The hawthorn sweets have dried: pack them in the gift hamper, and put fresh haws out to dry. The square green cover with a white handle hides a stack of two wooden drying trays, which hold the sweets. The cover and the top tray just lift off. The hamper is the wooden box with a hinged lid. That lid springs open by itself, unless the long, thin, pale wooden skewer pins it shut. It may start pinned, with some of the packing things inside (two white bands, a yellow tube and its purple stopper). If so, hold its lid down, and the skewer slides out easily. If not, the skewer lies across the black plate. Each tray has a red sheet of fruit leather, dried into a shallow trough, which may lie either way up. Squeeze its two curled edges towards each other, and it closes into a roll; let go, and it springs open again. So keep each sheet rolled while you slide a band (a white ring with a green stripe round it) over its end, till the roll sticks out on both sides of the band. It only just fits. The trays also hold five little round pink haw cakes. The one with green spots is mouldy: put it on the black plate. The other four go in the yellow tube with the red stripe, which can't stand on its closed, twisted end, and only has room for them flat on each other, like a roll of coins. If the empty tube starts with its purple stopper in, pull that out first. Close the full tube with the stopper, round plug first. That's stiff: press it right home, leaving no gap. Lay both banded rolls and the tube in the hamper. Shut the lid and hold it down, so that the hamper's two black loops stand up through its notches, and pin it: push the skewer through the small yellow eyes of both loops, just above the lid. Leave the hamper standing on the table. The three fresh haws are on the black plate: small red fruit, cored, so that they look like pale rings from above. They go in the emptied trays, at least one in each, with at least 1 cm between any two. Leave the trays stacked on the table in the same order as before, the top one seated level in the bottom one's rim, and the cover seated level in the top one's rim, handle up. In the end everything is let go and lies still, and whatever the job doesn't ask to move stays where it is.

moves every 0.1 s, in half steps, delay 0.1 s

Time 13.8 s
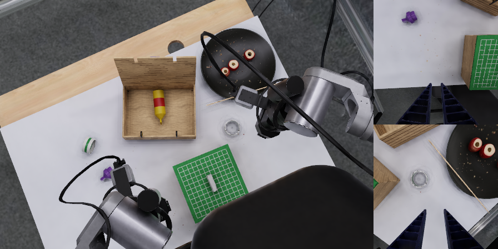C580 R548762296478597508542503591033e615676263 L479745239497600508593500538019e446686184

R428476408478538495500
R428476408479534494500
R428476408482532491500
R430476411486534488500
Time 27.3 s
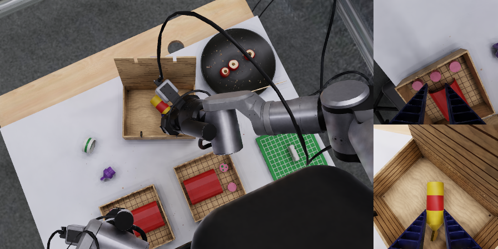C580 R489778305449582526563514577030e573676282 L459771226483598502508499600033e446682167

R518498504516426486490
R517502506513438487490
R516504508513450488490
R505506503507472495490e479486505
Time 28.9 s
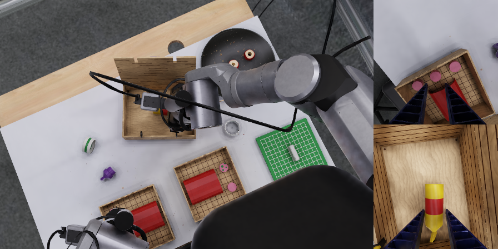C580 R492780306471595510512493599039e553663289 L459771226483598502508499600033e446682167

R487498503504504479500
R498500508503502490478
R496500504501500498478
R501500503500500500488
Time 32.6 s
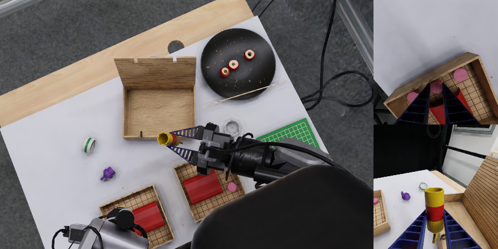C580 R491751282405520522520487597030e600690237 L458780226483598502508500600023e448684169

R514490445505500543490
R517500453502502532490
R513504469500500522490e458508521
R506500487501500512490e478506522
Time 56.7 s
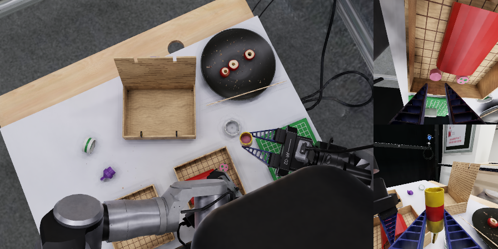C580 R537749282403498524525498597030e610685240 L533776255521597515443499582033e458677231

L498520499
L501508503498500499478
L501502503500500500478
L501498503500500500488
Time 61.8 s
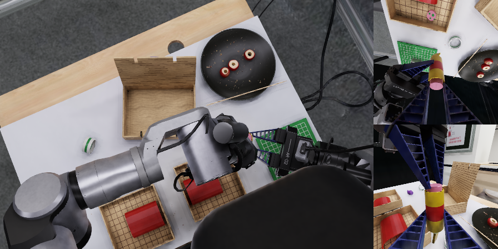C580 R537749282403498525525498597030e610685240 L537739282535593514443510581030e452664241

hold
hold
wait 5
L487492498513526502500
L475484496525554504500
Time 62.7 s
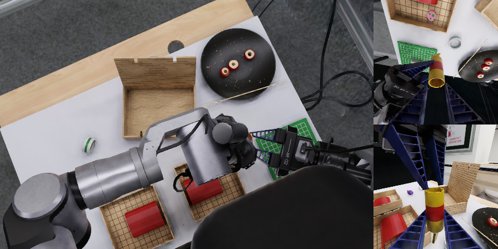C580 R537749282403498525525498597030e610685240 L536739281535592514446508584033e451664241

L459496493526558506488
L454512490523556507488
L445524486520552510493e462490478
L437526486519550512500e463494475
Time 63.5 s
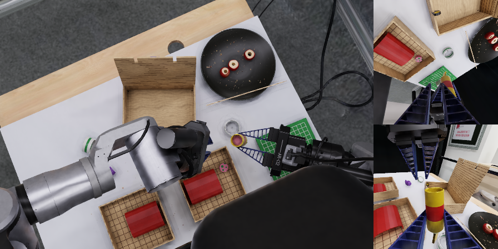C580 R532750282403511522519478595030e616682236 L514745276536592515525475593021e435656235

R435492505538494465490 L438526485518548509500
R434494503534492463490 L434528489519546512500
R435494501531492464490 L436526486517544511500e477494475
R434492503531492464490 L435526487518544509500e476496472
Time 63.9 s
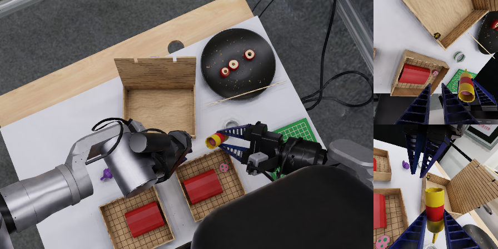C580 R519751284408532524504449586030e620679234 L501750273534593515560466573021e429651231

R446492500523492471490 L437528486516544508500
R461490498516492481490 L436530486517544511500
R470498498514492480490 L433528486517544511500
R470498498514492480490 L434526485517542511500
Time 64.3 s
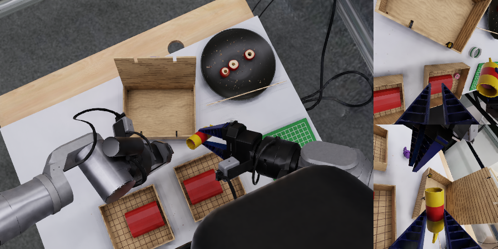C580 R510750285415547526488437576030e620678247 L488756270534593516583463542021e425650227

R470496496520488470490 L434526489517542511500
R474498498523484458490 L435528487517544511500e485504472
R479494496514488476490 L432528488519544512500e485508468
R488494496504496496490e491500509 L436528486517542511500
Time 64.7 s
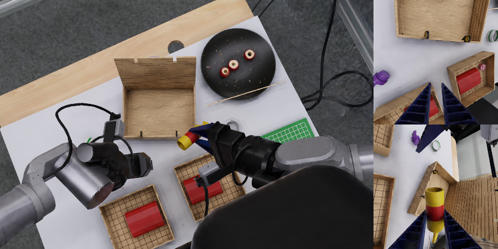C580 R505750285426561527468432566030e614675266 L475761267532593517594467506021e421648222

L437526486516542513500
L435528483517542515500
L433530482515544514500e491512469
L433530482515546514500e490516466
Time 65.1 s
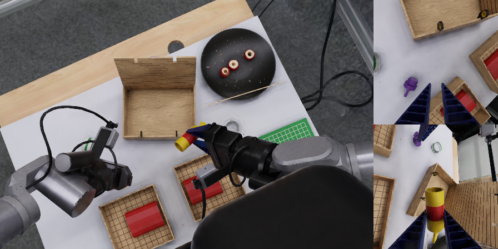C580 R504750284426562527466432565030e613676267 L462767264529594519593478469021e419648218

L438524489517542515500
L445522490517544515500
L457520487516550513500
L465516489516550513500e496510476
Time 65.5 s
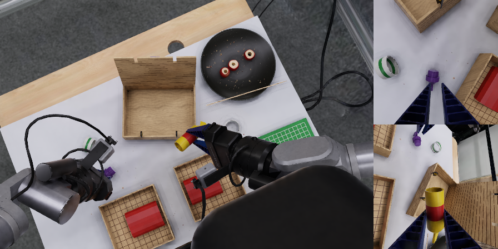C580 R504750284426562527466432565030e613676267 L450772261526594521577493436021e418650213

L482508496510526507500e497510479
L496502500
L500498504
hold
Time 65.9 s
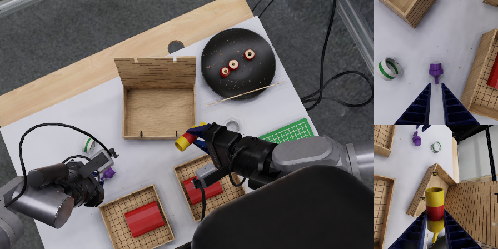C580 R504750284426562527466432565030e613676267 L447773260526594522565500424021e418651211

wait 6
L501512498
L500522496500498500500
L502534496
L499538497
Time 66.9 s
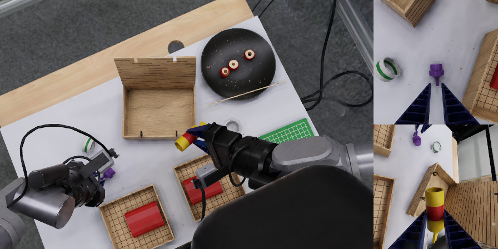C580 R504750284426562527466432565030e613676267 L447776260526594523566500425021e418653211

L499530497
L499522497
L500512500500500500480
L502504501500500500480
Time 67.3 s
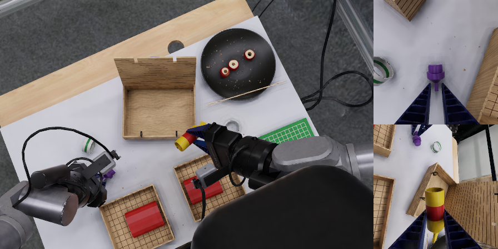C580 R504750284426562527466432565030e613676267 L447782259526594522566500425015e421657212

L499500502500498500493
L502500501500500500495e501506494
L502500501500500500495
L500500500500500500495
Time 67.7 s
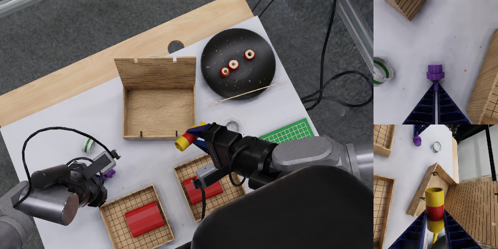C580 R504750284426562527466432565030e613676267 L447782260525594523566500425006e421658211

hold
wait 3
L515464501488498496495
L530430504479496494495
L569412523473496491495
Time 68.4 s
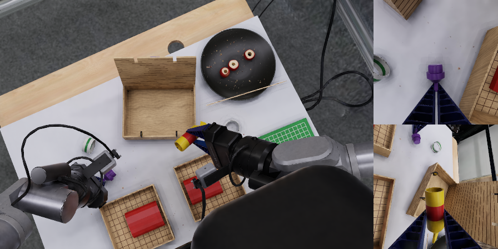C580 R504750284426562527466432565030e613676267 L448777258527595517567494426006e421656213

L598414522467494490495
L616412527467496490495
L613412525466494492495
L610414526467494490495e546500565
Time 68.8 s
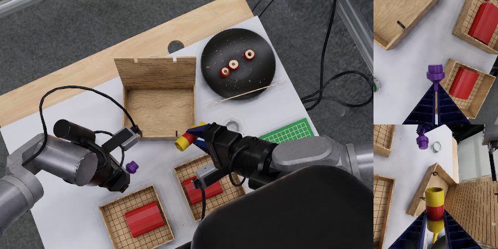C580 R504750284426562527466432565030e613676267 L468760261533594494570471435006e423649225

L603418527467494490495e554508563
L579448526474494494495
L555474530482496496495
L526494520490498497495
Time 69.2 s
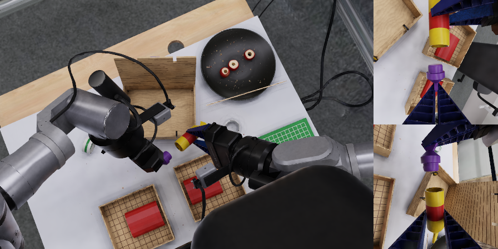C580 R504750284426562527466432565030e613676267 L487746266539589475570454446006e433649237

L513500518
L504502506
L504498504
L503498504
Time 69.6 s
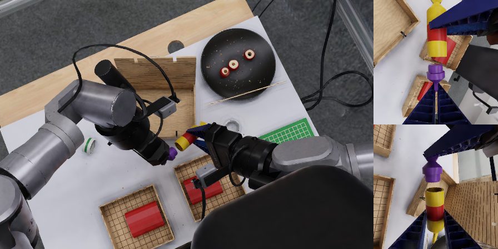C580 R504750284426562527466432565030e613676267 L490746268540588473570452448006e437651240

L504498502
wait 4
L504498504
L508498506
L508498506503500499495
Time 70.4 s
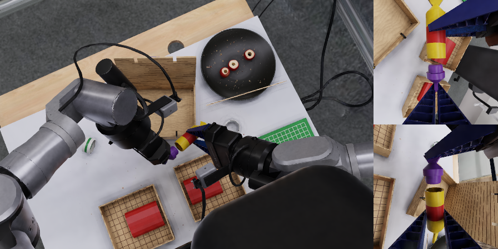C580 R504750284426562527466432565030e613676267 L490746268540588473570452447006e438651240

L506498505
L505500507
L504502509
L507504508
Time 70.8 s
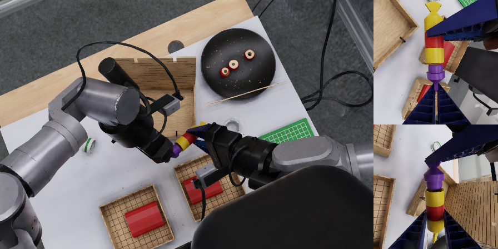C580 R504750284426562527466432565030e613676267 L492745270540588474570452447006e439651241

L505504507
L505502507
L507502508
L509502509
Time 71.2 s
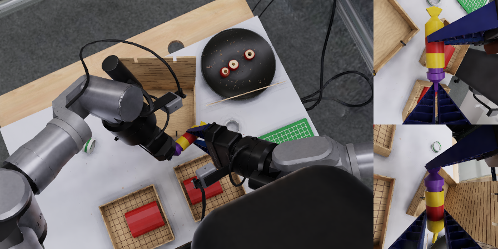C580 R504750285426562527466432565030e613676267 L493746271540588474570452447006e440652242

L507502508
R498498499 L509502509
R497496496 L511502510
R497496496 L511502510
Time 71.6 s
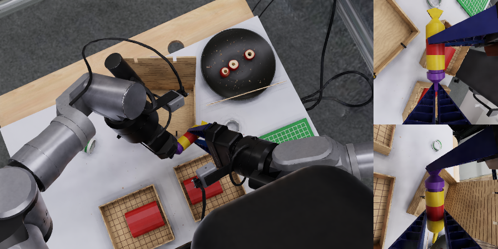C580 R504751285427562527466432565030e613676267 L494747272540588473570452447006e442652243

R496496498 L511502510
R496496498 L511502510
R495496497 L512500513
R493494496 L513500513
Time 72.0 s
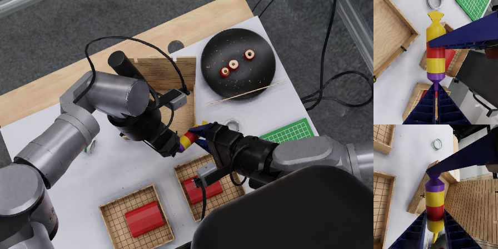C580 R505751285427563528466432565030e614676267 L495748273539588473570452447006e444653244

R492494494 L514500512
R490492493 L513500511
R488492492 L500500500500500500495
R489490490 L500500500
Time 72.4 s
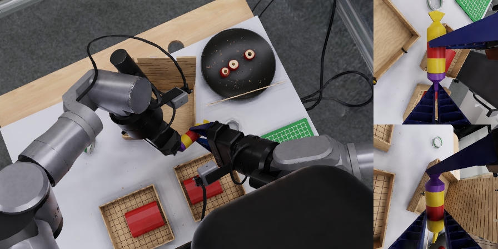C580 R506752286428563528466432565030e614675267 L496748273539588473570452447006e446653245

R489490490
R488492492
R490492493
R490492493 L503500504500500500540
R490492493 L503500504500500500540
R496496498 L501500503500500500530
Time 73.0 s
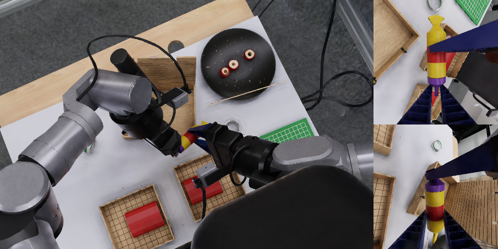C580 R504751285427562527466432565030e614676267 L496748274539588472570452447026e446653245

L497502501500500500510
hold
hold
hold
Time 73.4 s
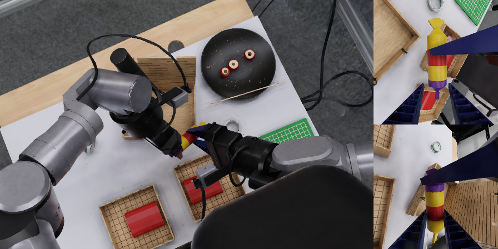C580 R504750285426562527466432565030e613676267 L496748274539588472570452447046e444652244

hold
L477478488511506501500
L450456479520514501500
L429474455521518502500
L429504433521518502500
L425526413517516502537
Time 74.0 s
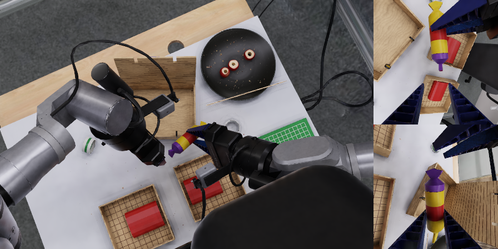C580 R504750285426562527466432565030e613676267 L484743269536592482565462435046e431646236

L424534410516514499537e433500402
L431538414516514499522e445504401
L442538419518512500500
R487514531491512491490 L457542420521516502500
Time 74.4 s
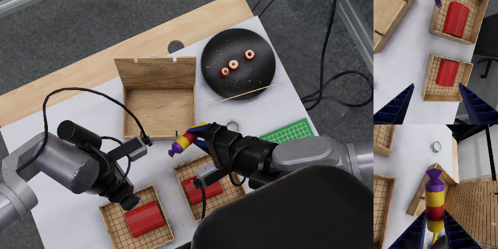C580 R504750285426562527466432565030e612676268 L469750253534594492558472423082e418645217

R474528561482526482490 L466552411521518502500
R455530589478534478490 L497544429518516500500
R453538602473540473490 L514538449515514501500
R453538606477542470490 L527532464516514499500
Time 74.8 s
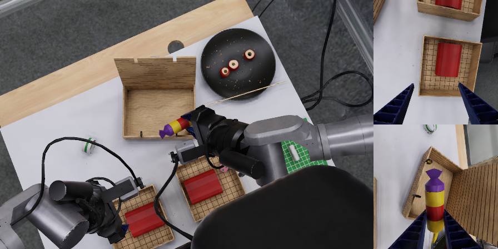C580 R499758297443577529472448581030e598677276 L463760239531595503548487413082e413645203

R459544596477542470490 L522534460513512500500
R477544560480534477490 L525534463513512500500
R493542532486524484490 L529534465514512498500e510536454
R501546512485520486490 L521518479508506497500e507524468
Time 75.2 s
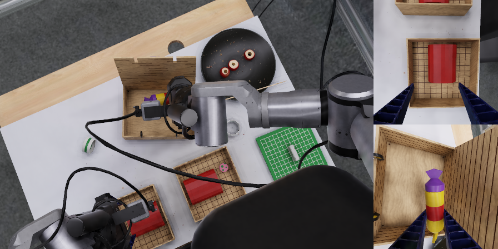C580 R493767312466590528488467593030e573676282 L468767233531594511539498408082e414650197

R498542513487522487490 L507504490
R500544509490520488490
R503546504492516489490
R502532501495508493490
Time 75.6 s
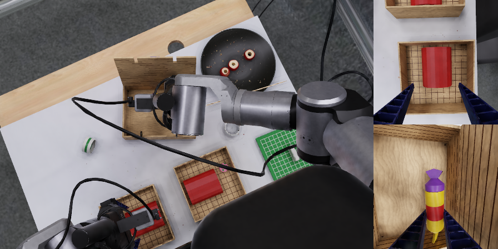C580 R492776313478595523498476597030e560676280 L470768231532594513538500407082e415653193

R501518503
R502508501500502500514
R497502496499502502511
R496502496499500502508
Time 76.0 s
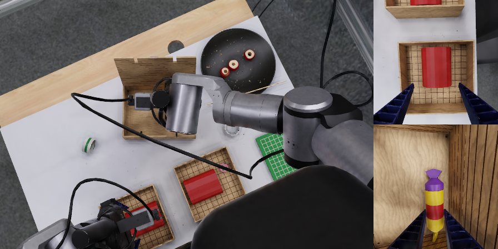C580 R493779314481595523500477597036e555676277 L470768231532594513538500407082e415653193

hold
hold
hold
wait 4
R501464498495502502500 L503516499
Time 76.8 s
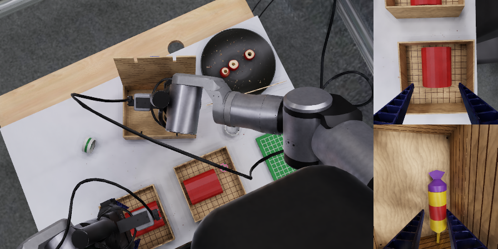C580 R493779314480595523500477597040e556676278 L470768231532594513538500407082e415653193

R501430498491502504500 L505532498501498503500
R525428490491502509512 L505546498
R552444472490502511512 L502552496
R588474459488502510507 L496544498
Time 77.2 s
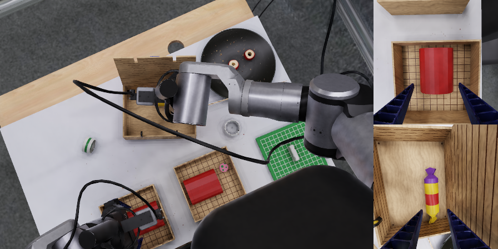C580 R497768312477596517502483598048e568675283 L471775232531594514539501408082e417658193

R599492449488502510500 L498532495
R610502446487504509500 L500516496498500499460
R608500445487504509500 L503506495498500499460
R597502455487504507500 L499502497500500500460
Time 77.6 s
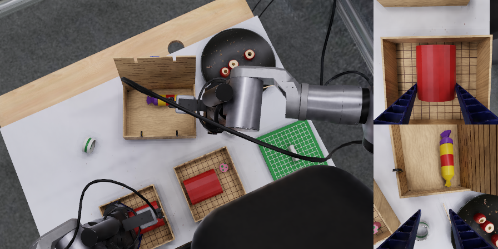C580 R518766302471595509505492600051e593674282 L470780231532594514539500408058e419661194

R581504460489502508500 L500500500500500500473
R552520477493502505500 L500500500500500500485
R531536487494502504500 L500500500500500500488
R512524495 L500500500500500500488
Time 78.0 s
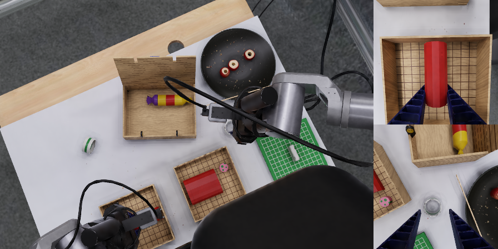C580 R532769296466594503508499600051e609671278 L470780231532594514539500408034e419661194

R509510496 L500500500500500500488
hold
hold
R505514494 L503462504511494487490
R509526491 L504422509522488475490
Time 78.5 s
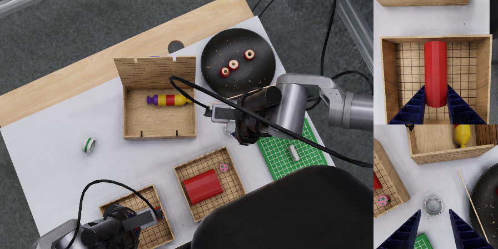C580 R533772295465594503508500600051e609672277 L471778231533593516540501408034e419660193

R509540491 L521430544529484465490
R504548496 L545450583535482457490
R505540498 L552472607535480457490
R504526500 L556484615535480457490
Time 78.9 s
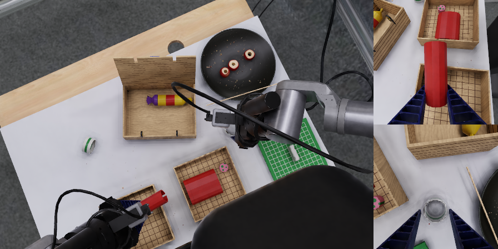C580 R534779294465594503508500600051e607674275 L477765244553574541553509416034e417656190

R502512501501500498477 L554488615535482462490
R500504500501500498477 L546492604531484464490
R502502501500500500486 L535496578522488473490
R500500500500500500488 L522502554515492483490
